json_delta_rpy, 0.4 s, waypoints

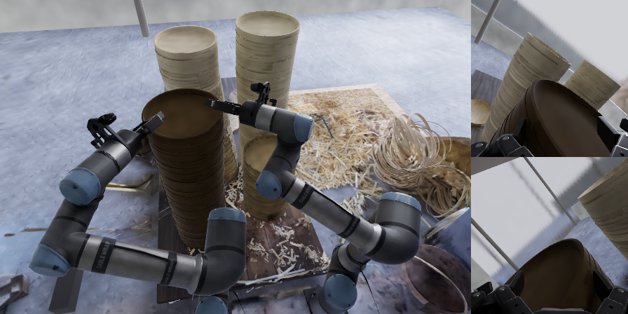R 472 162 799, 59 80 -5, 61 -49 -62, 88. L 416 347 799, 88 -44 -15, -27 -75 60, 88. Camera -244 202 1320, 67 -11 -74, -16 -99 0

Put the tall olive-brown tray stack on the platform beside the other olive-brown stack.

{"right": {"position": {"x": 0.8, "y": -4.9, "z": 1.8}, "rotation": {"roll": 0.0, "pitch": -0.1, "yaw": -1.0}}, "left": {"position": {"x": 9.1, "y": -11.4, "z": 1.9}, "rotation": {"roll": 0.2, "pitch": 0.0, "yaw": -2.2}}}
